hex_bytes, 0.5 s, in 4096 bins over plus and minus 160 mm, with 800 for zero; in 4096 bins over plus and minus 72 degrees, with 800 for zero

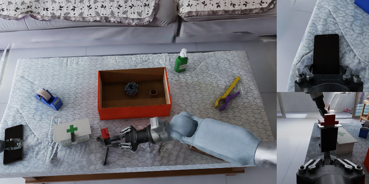R -115 902 327, -91 41 -4, -5 0 100, 16. L -496 956 334, -8 94 33, 97 0 24, 72. Camera 967, 0 85 52, 100 0 0

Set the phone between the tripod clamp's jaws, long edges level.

8007F9803800800800FFF8B79014D078A8067C8B38
